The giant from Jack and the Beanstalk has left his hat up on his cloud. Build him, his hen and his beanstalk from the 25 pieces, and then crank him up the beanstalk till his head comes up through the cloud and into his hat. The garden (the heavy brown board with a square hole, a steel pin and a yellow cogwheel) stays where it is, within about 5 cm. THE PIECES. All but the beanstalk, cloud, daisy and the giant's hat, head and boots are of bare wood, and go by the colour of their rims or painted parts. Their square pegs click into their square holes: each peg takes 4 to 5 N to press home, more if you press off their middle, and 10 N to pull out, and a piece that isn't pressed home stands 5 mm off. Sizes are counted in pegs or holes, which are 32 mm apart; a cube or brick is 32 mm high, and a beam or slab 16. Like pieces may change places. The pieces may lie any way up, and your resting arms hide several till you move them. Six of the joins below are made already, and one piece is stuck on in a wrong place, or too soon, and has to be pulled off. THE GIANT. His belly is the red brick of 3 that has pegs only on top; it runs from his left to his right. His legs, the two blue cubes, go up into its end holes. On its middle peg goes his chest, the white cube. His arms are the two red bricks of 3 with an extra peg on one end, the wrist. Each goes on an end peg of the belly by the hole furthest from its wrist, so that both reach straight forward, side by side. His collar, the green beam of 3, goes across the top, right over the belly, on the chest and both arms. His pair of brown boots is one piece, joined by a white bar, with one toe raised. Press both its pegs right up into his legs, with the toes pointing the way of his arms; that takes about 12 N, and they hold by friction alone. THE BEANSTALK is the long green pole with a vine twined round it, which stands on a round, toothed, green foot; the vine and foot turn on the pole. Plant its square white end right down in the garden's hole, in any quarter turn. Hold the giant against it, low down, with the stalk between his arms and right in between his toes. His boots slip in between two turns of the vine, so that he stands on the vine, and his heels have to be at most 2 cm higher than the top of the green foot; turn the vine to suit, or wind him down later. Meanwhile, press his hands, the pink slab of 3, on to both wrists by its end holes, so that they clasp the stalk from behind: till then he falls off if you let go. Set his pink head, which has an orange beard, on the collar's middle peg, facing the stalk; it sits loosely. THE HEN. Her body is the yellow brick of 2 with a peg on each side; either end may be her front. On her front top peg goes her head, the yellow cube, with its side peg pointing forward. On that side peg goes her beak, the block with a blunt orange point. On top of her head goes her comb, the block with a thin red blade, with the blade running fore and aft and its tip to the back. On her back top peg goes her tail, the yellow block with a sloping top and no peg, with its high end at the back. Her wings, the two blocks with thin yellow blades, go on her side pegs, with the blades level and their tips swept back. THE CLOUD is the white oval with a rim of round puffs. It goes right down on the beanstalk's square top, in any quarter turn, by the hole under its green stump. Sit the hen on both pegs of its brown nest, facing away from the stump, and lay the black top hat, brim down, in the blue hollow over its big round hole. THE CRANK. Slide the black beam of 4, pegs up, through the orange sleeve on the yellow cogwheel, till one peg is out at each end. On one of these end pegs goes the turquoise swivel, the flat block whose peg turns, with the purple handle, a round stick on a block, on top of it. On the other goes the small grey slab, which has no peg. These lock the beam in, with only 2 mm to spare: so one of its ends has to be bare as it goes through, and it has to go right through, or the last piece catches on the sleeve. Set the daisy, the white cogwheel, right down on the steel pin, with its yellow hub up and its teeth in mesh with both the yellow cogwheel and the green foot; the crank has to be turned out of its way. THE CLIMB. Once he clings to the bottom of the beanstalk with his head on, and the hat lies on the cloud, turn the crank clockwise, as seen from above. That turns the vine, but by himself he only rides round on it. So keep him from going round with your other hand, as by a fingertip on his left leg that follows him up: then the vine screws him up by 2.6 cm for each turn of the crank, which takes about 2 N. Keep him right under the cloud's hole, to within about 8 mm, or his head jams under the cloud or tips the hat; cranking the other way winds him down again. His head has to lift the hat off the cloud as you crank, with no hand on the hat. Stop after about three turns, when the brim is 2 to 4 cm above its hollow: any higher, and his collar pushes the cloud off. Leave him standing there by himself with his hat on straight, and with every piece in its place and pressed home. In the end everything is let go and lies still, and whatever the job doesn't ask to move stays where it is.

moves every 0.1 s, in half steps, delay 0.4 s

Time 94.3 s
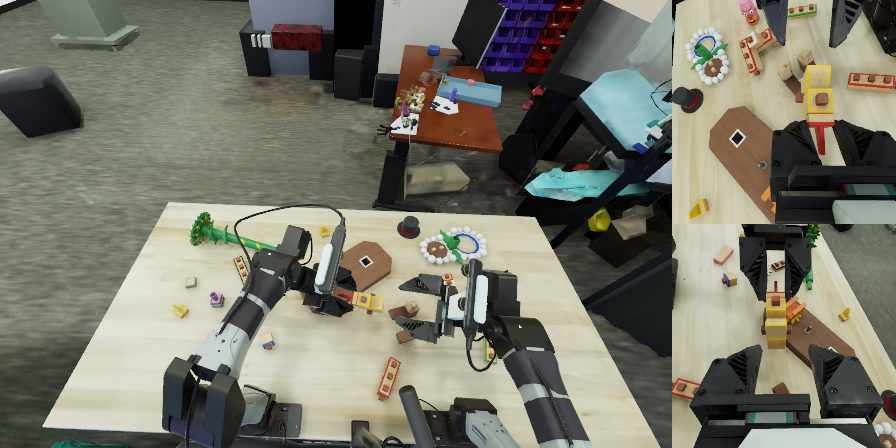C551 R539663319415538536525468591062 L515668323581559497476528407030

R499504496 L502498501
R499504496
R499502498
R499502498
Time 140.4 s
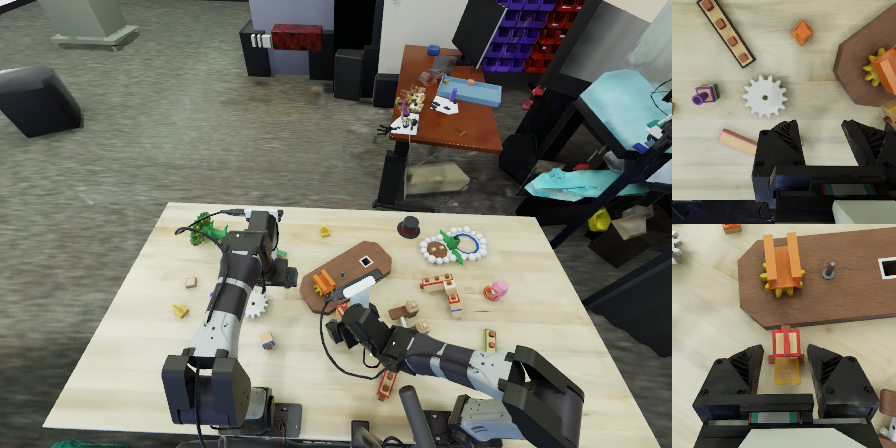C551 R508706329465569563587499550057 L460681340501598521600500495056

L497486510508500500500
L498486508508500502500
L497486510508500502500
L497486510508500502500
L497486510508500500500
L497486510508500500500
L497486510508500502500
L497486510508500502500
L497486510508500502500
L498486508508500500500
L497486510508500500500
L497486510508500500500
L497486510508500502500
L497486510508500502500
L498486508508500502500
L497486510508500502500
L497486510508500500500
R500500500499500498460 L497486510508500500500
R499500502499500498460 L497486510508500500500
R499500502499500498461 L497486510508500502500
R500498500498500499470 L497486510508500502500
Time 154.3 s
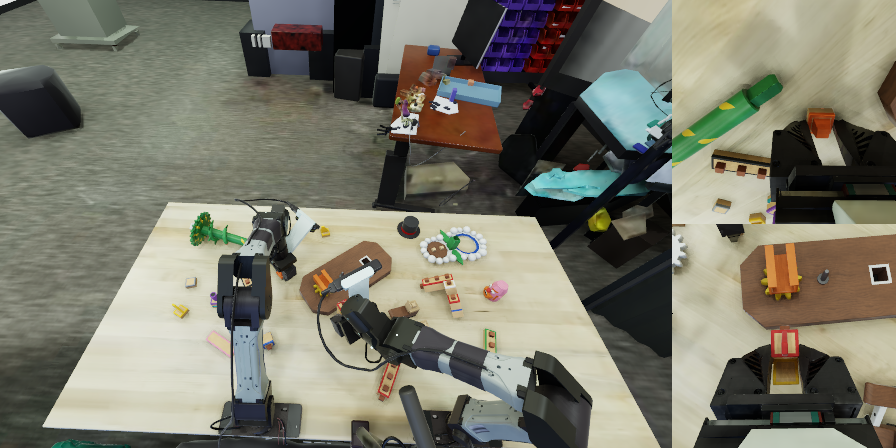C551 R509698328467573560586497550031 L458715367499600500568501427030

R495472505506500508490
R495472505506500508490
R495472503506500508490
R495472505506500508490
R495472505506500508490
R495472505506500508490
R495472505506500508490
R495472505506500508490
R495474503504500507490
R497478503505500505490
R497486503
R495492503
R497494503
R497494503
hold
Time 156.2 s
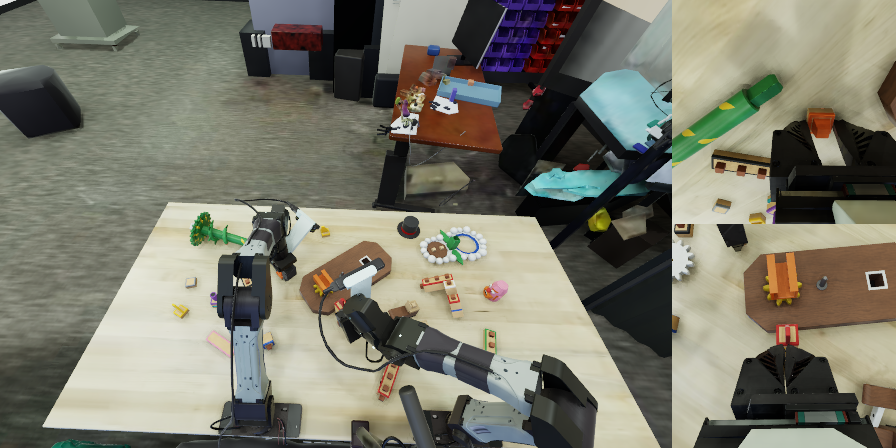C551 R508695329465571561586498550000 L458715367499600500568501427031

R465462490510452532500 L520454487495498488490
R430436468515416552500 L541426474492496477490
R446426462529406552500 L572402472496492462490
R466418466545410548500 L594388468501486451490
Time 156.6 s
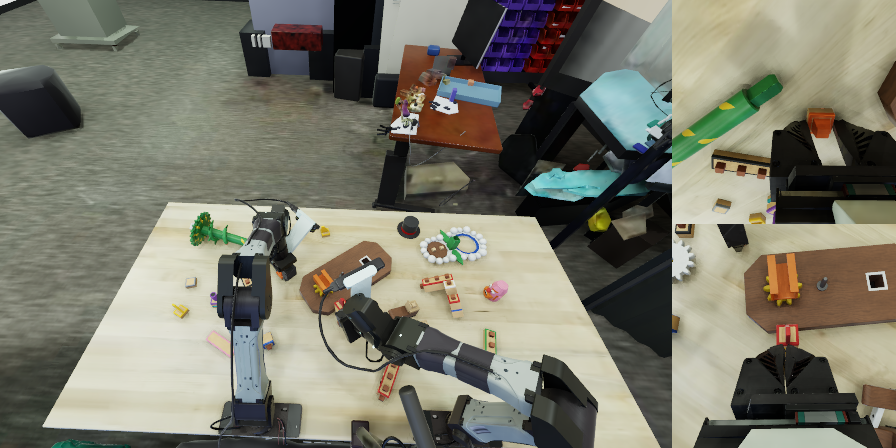C551 R508695329464570562586499551000 L458715367499600500568501427031

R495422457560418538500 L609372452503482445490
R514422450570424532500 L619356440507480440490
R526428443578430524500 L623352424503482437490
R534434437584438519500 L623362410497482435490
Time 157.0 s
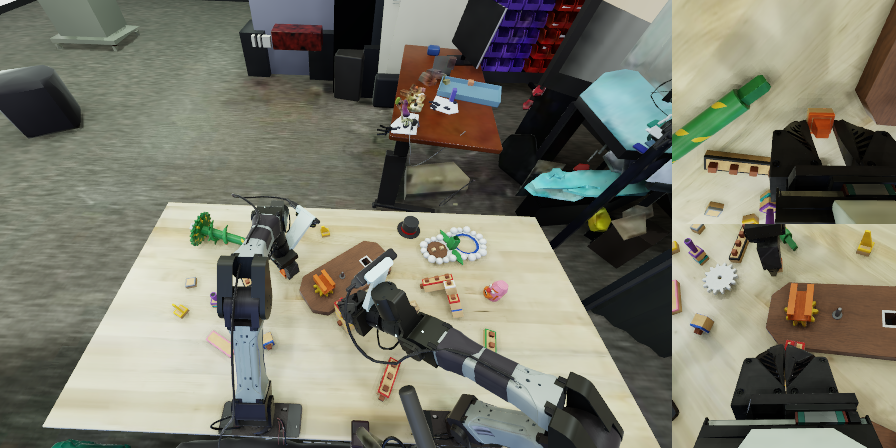C551 R506685330436555554569510572000 L464710365509600496569491428031

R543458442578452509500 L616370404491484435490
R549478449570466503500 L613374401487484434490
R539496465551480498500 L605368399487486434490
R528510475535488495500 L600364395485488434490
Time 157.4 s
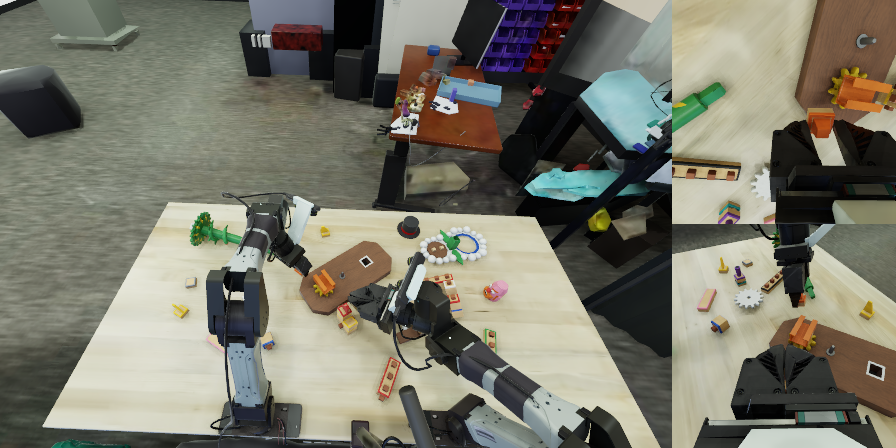C551 R512673329416527546546492588000 L479693358535594501570475433031

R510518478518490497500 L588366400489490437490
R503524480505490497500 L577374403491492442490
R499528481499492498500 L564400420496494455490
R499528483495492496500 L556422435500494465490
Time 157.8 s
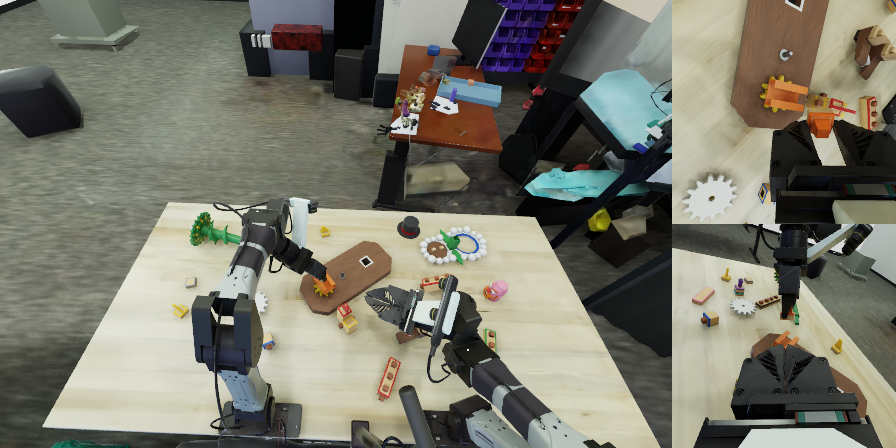C551 R521667326411509544538463585000 L493678344559580500565452441031

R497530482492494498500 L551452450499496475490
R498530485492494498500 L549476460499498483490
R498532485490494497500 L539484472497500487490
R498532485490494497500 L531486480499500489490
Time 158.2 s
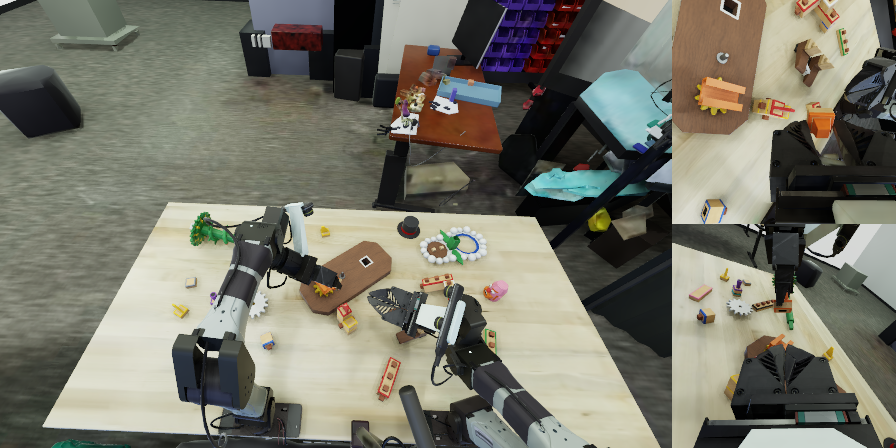C551 R522666325410506543536455582000 L503664331576565499554436446031

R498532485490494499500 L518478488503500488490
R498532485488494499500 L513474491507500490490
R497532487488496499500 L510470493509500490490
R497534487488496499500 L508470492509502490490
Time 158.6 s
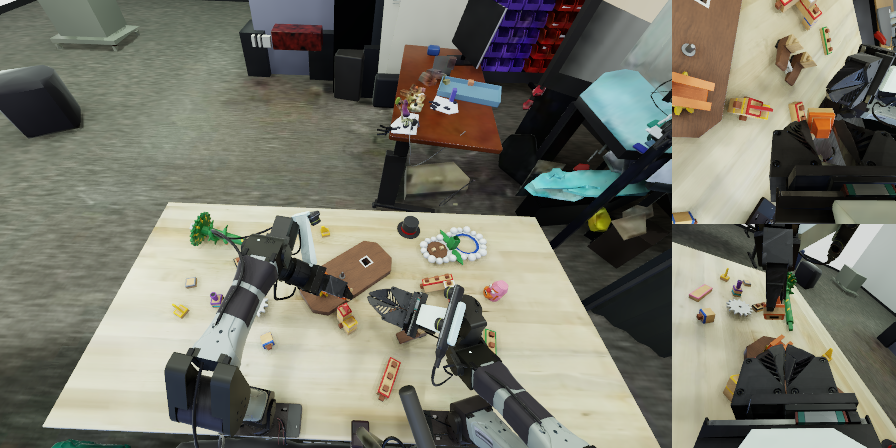C551 R522666325410506543536454581000 L509664325579561496551431450031

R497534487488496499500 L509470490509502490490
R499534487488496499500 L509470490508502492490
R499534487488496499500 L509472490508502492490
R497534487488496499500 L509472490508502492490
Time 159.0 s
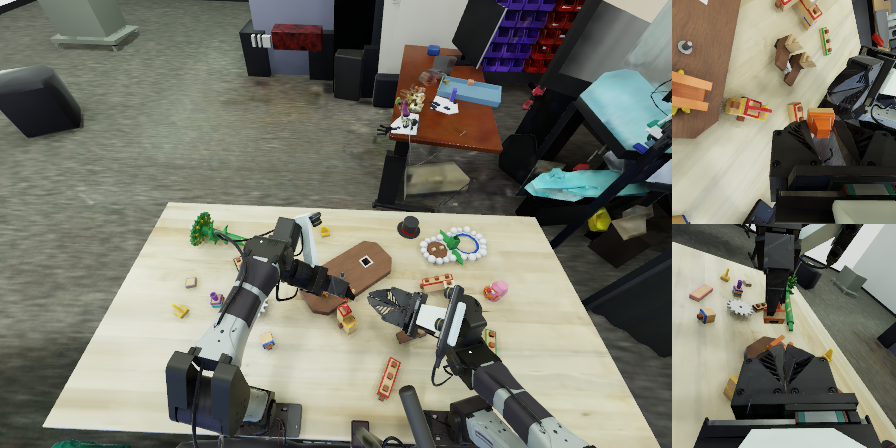C551 R522666325410506543535454581000 L510665325579561496552430451031

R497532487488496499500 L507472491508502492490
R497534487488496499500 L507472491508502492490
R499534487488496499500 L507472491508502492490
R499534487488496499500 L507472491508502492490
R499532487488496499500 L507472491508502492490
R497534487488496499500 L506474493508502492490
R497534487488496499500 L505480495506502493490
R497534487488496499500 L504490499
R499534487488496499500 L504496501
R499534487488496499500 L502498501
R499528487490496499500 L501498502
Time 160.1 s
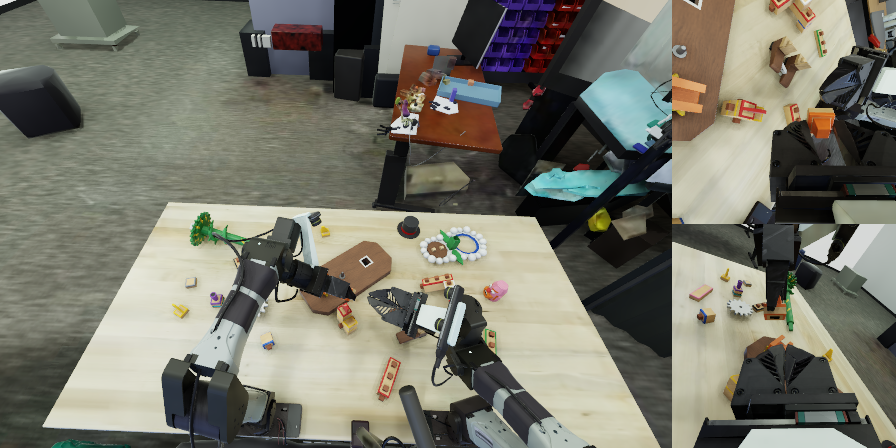C551 R522666325410506543535454581000 L511662323581559497550430449031

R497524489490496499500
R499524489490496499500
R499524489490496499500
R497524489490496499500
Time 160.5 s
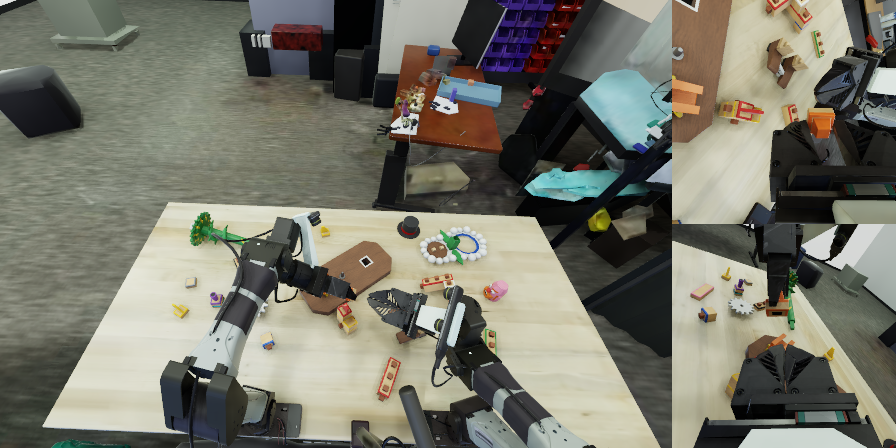C551 R522667324410507542535455582000 L511662323581558497549429449031

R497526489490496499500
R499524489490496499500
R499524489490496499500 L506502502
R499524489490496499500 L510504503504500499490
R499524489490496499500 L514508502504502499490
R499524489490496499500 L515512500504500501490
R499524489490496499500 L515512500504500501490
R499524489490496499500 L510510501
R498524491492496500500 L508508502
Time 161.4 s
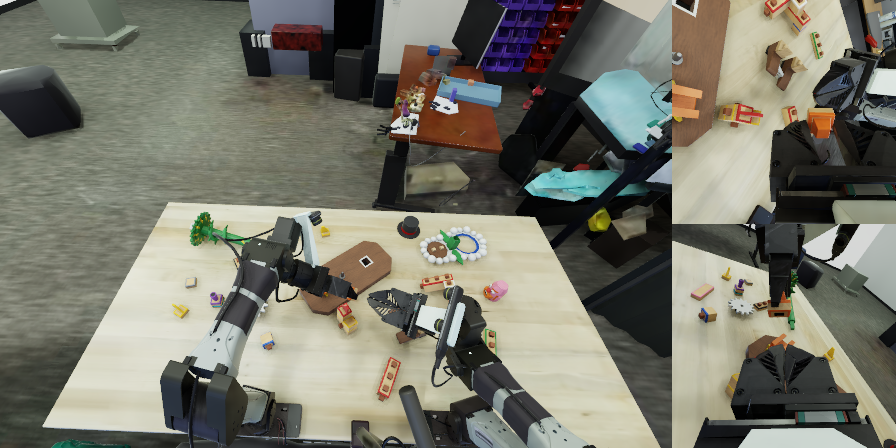C551 R522667324410507542535455582000 L512661324582558497548430447031

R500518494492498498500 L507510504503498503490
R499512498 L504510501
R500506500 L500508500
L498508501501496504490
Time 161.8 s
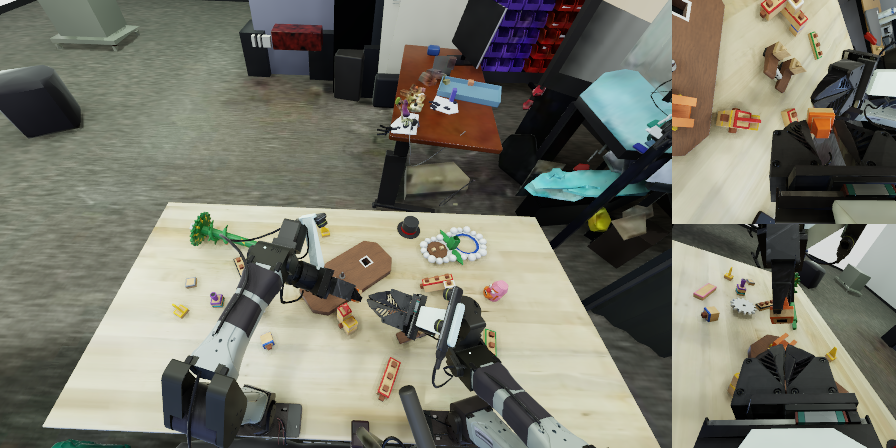C551 R522668323409507541534456583000 L515662323582557497546430445031

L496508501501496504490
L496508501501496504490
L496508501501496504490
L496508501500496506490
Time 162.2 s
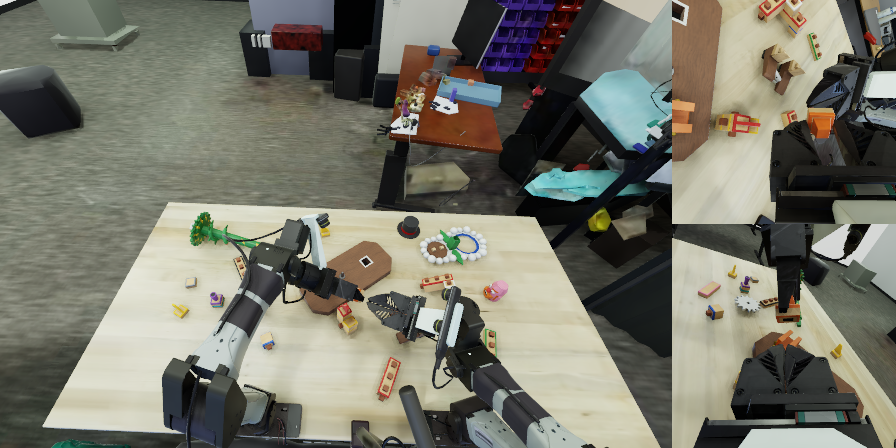C551 R522670323409509541533458584000 L516663323583556497545430444031

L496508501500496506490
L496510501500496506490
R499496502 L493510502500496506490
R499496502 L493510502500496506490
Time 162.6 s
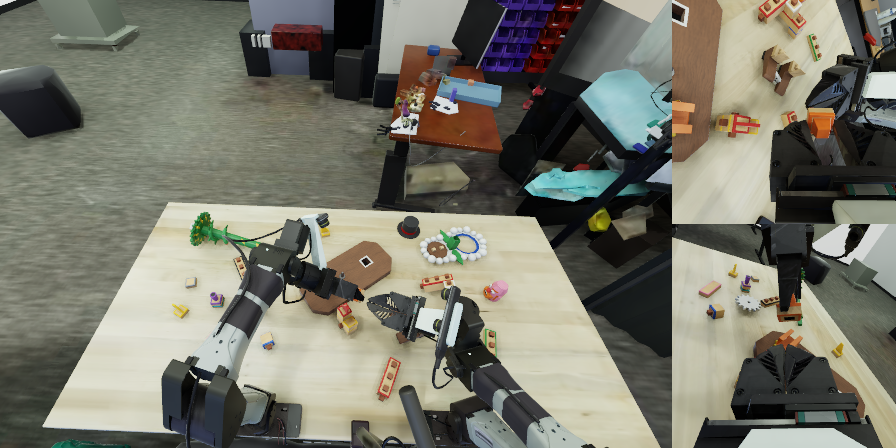C551 R522670323409509541533458585000 L516663323583556497545431444031

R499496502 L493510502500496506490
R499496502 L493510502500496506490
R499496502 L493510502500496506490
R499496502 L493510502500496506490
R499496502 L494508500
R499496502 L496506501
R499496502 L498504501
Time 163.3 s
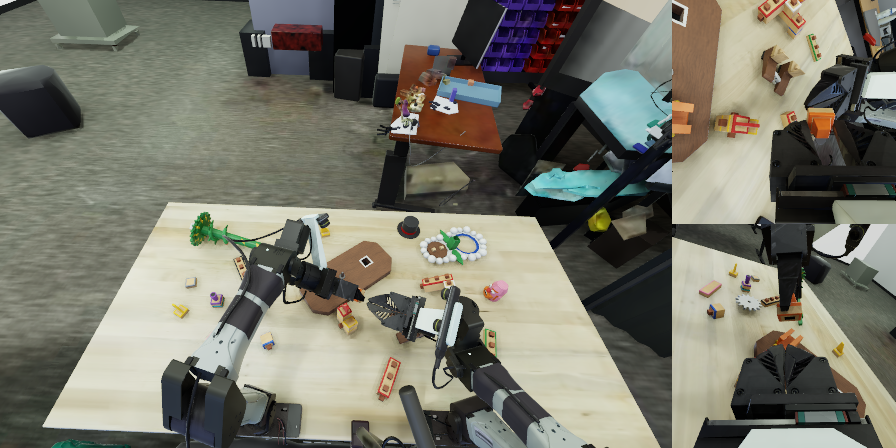C551 R522670323409510540533459585000 L516663323583556497545431444031

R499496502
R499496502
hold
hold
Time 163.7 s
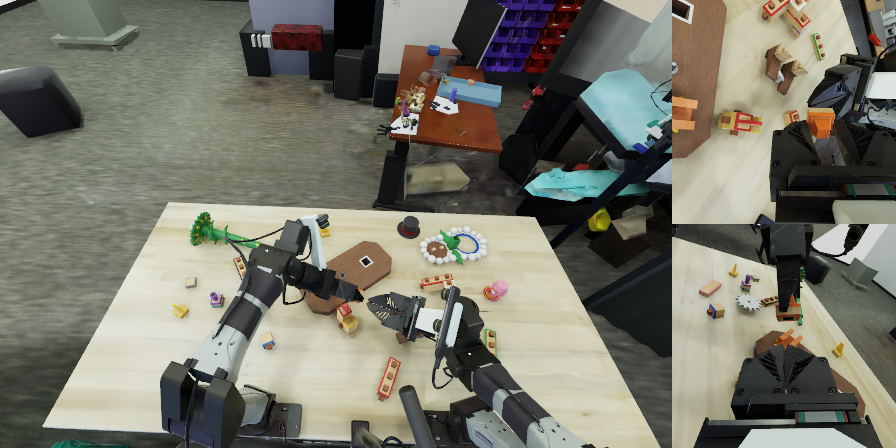C551 R522670323409510540533458585000 L516663323582558498547432444031

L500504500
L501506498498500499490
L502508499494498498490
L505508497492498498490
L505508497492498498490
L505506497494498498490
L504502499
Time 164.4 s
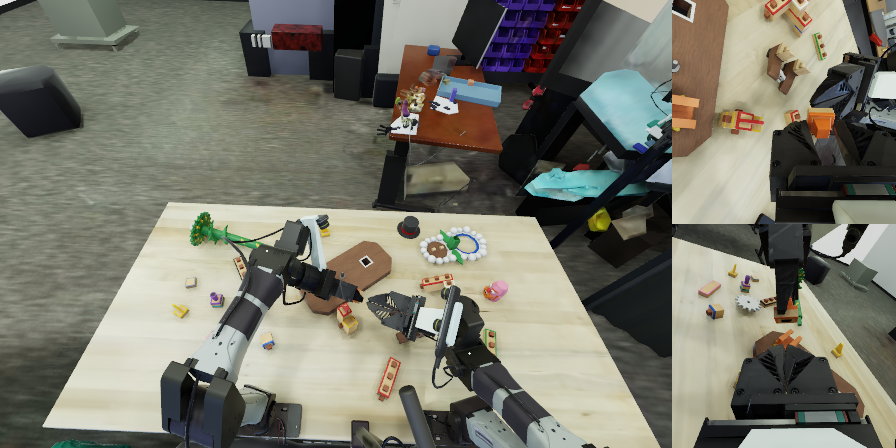C551 R522670323409509540533458584000 L515664323581558498548432445031

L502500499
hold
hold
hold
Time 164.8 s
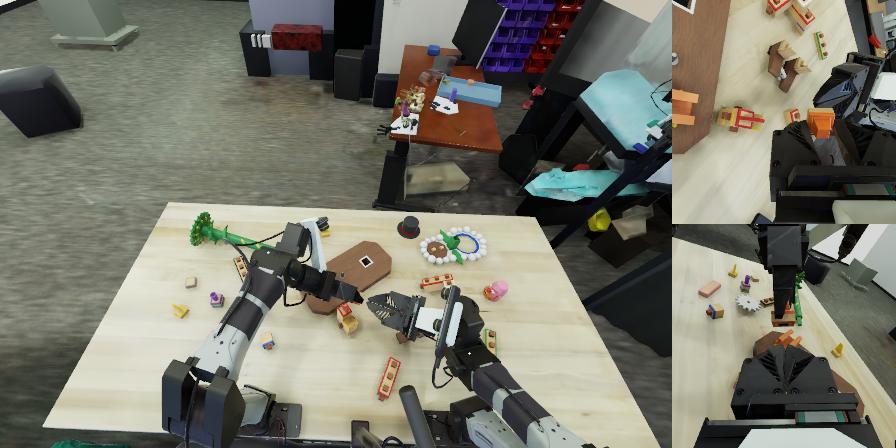C551 R522670323409509540533458584000 L516666323581558498549430448031

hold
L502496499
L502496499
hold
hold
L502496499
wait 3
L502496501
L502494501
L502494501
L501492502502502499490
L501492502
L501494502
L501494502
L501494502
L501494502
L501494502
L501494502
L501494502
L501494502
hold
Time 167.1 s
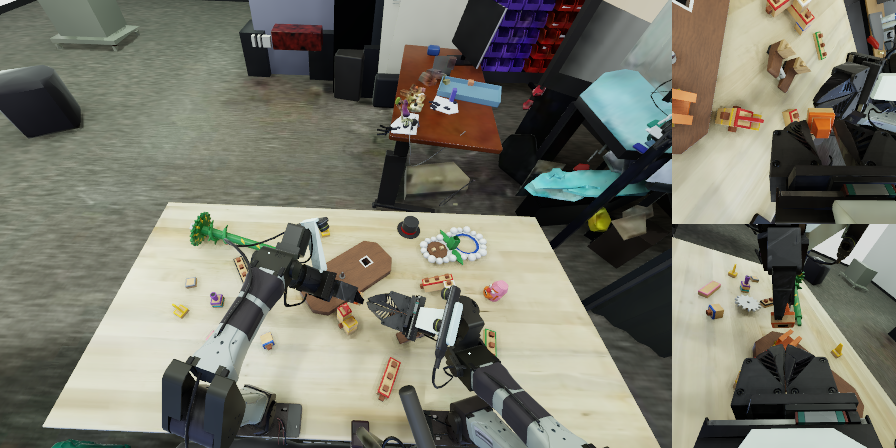C551 R522670323409509541533458584000 L516666323581558497549429449031

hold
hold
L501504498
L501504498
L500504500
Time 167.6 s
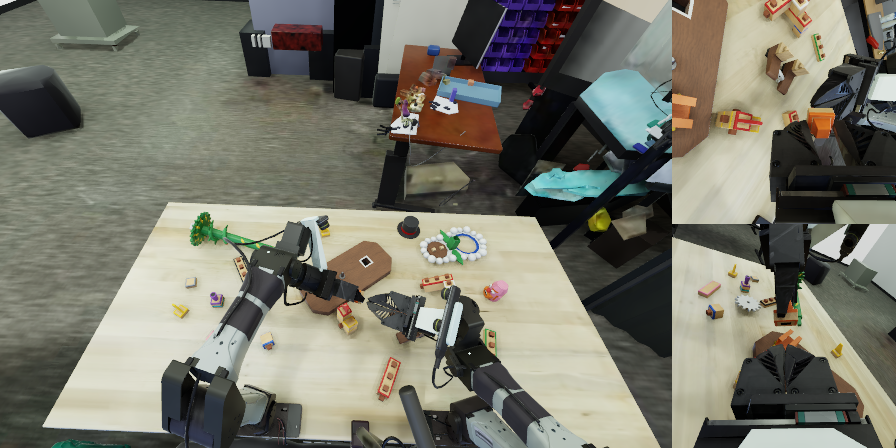C551 R522670323409509541533458584000 L516665323582557498548430447031

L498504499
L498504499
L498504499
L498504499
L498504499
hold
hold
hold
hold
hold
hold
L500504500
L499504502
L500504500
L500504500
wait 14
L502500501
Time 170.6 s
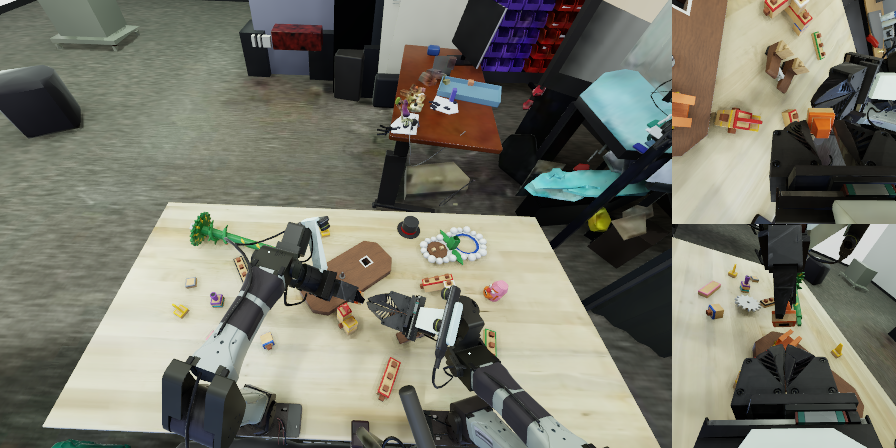C551 R522670323409509541533458584000 L516665323582558497548430448031

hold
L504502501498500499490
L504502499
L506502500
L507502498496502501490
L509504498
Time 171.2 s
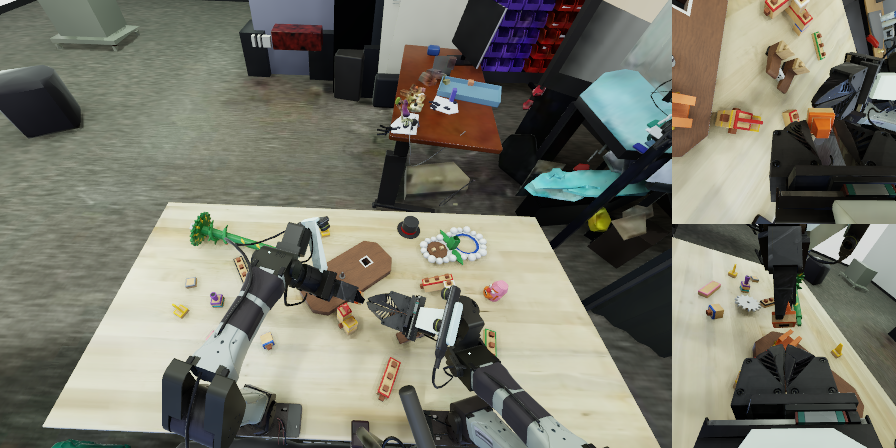C551 R522670323409509541533458584000 L516665323582558497548430447031

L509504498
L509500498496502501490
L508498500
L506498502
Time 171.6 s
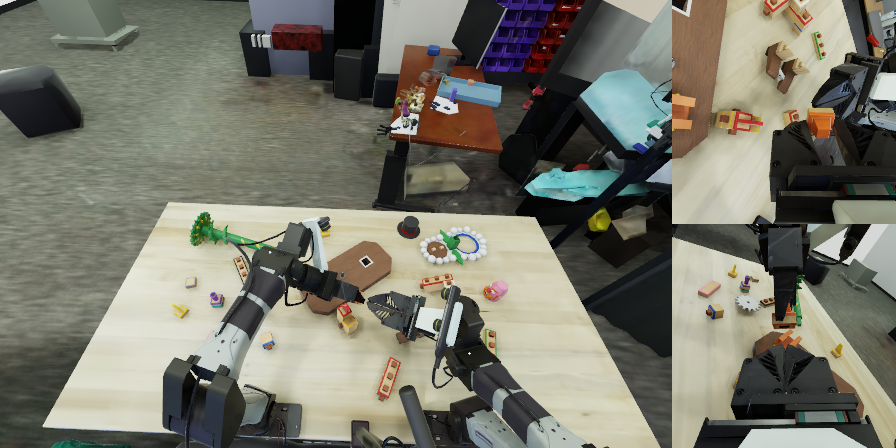C551 R522670323409509541533458584000 L517666323582558497548430447031

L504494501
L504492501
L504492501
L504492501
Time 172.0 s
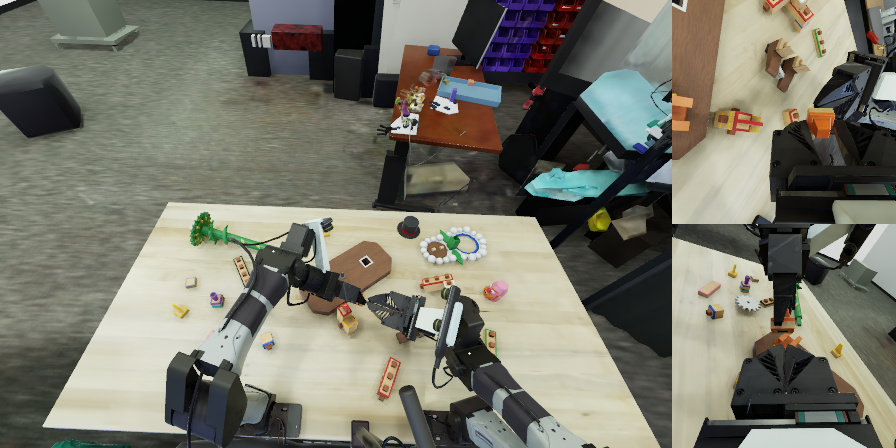C551 R522670323409509541533458584000 L518667323581558495547429448031

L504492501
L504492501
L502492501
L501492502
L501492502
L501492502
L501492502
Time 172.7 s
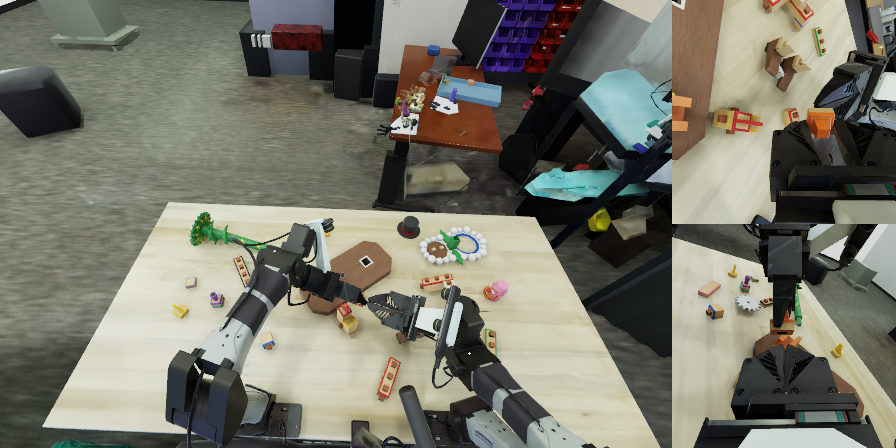C551 R522670323409509541533458584000 L518667322581558494547429448031

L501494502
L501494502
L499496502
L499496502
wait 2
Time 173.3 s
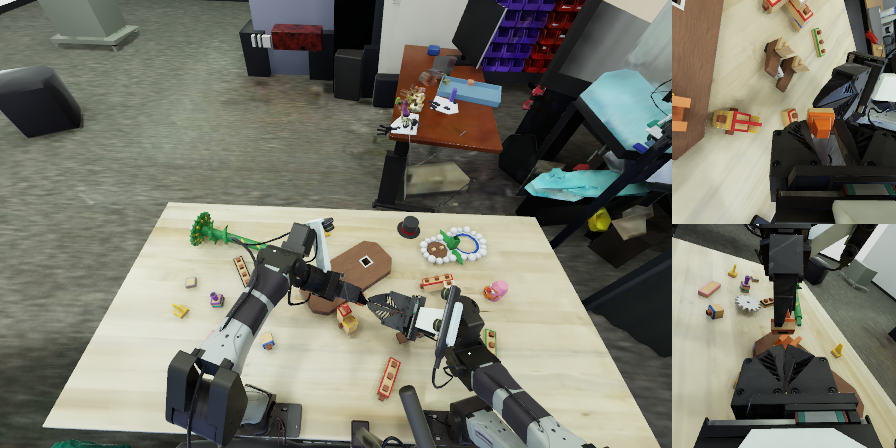C551 R522670323409509541533458584000 L518667323581558494547428449031

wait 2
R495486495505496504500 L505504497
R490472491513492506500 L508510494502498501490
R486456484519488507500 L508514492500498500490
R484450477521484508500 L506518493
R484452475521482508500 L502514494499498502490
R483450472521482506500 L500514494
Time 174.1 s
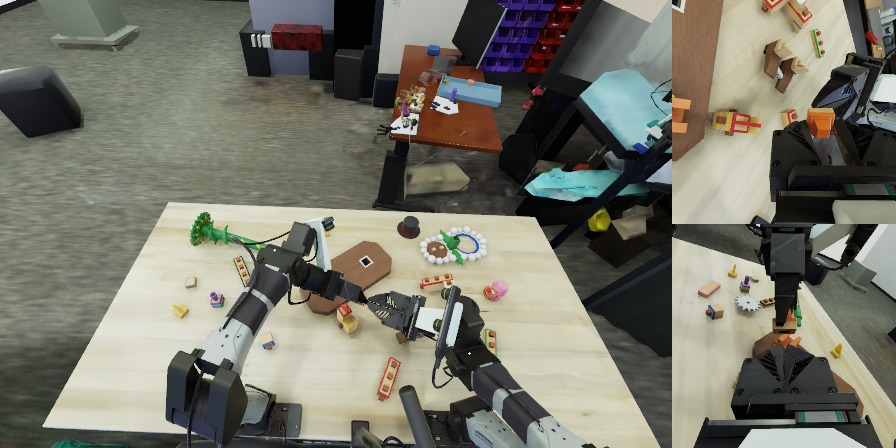C551 R522669323409509541533457584000 L519666323581558494547429448031

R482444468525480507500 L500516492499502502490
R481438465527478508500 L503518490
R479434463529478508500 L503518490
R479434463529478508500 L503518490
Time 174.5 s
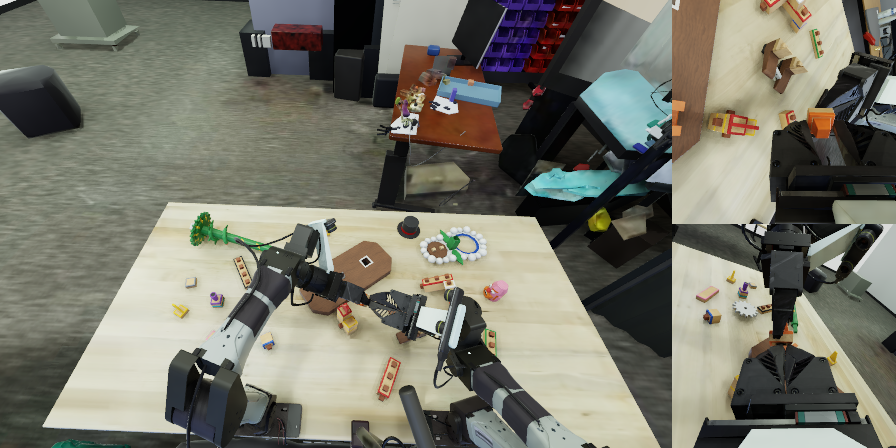C551 R522667323408505540533454583000 L520667322582557494547428449031

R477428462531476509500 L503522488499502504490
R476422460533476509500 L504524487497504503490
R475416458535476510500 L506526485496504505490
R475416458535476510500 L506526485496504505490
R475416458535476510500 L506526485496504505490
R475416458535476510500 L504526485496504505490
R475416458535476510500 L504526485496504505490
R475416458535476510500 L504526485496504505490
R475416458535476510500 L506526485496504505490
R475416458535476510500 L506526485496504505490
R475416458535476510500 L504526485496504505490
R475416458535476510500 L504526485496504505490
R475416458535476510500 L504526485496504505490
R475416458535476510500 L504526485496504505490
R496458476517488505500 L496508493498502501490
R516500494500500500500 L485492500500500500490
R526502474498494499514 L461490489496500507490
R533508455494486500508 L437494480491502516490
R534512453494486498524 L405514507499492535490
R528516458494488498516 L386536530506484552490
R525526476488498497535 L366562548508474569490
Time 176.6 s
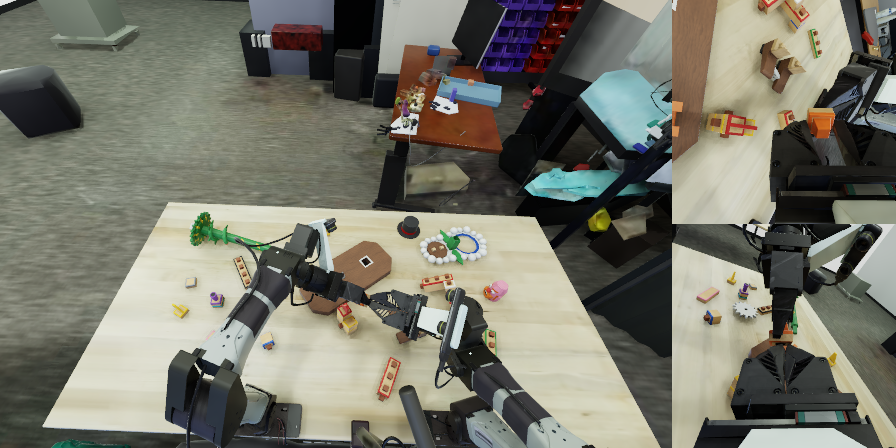C551 R523666323408505540533454582001 L520666322582557493546427449031

R526532491486506498525 L352578554509466579490
R531544521474524497523 L337578554505458585490
R538556548464540496510 L327574553504450588490
R525572559445548497506 L320554549505444585490
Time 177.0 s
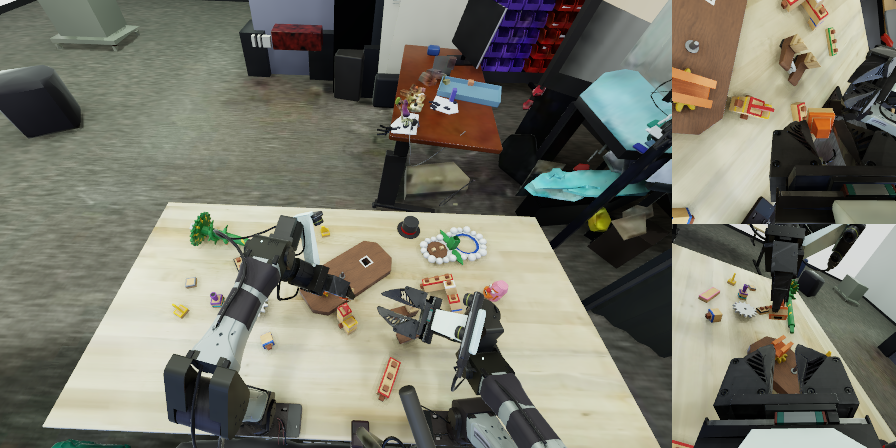C551 R529663320408504539533452582031 L508665326574567500558435452031

R511578563432552498500 L317540544508442583490
R489582553424550497500 L336522537508446569490
R483586545421552494500 L356510530509450558490
R485592533424558489500 L394502522508462540490
